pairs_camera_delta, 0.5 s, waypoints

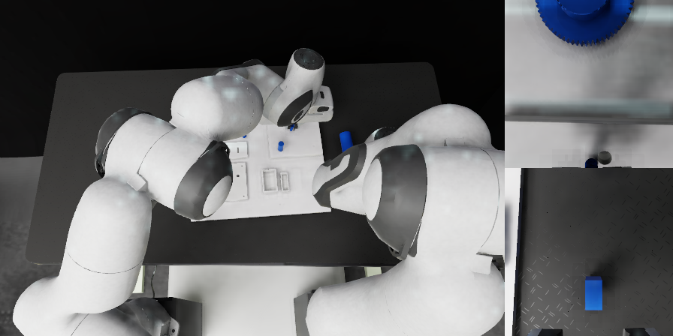R 276 46 1033, 1 35 94, 99 -14 4, 30. L 114 -123 1119, -4 42 91, 100 -6 7, 11. Camera 1057, -1 -35 -94

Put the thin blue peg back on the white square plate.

R: position x=+1 y=+3 z=+2 rotation rx=-0.2 ry=-0.1 rz=+0.1 grip=+1 | L: position x=+7 y=+0 z=-1 rotation rx=-0.3 ry=+0.2 rz=+0.5 grip=-11
